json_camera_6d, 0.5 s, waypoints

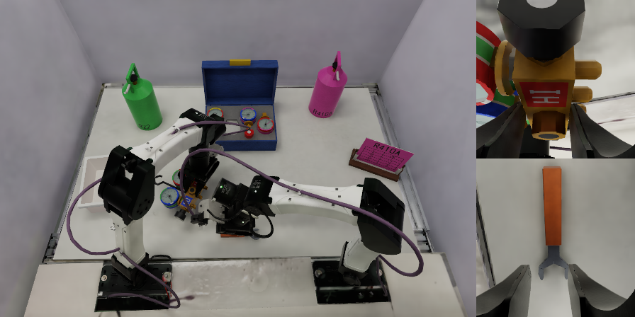R 3 200 879, -33 49 80, -3 -86 51, 27. L -136 93 931, -9 65 75, 90 37 -21, 30. Camera 939, 0 -52 -85
{"right": {"position": [0.003, 0.200, 0.879], "rotation": [-0.942, -0.146, -0.303, -0.033, -0.857, 0.514], "gripper": 0.027}, "left": {"position": [-0.136, 0.093, 0.931], "rotation": [0.418, -0.663, 0.621, 0.904, 0.373, -0.210], "gripper": 0.030}}

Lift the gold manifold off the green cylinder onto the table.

{"right": {"position": [0.003, 0.200, 0.879], "rotation": [-0.942, -0.146, -0.303, -0.033, -0.857, 0.515], "gripper": 0.027}, "left": {"position": [-0.133, 0.122, 0.977], "rotation": [0.420, -0.644, 0.639, 0.901, 0.379, -0.210], "gripper": 0.000}}
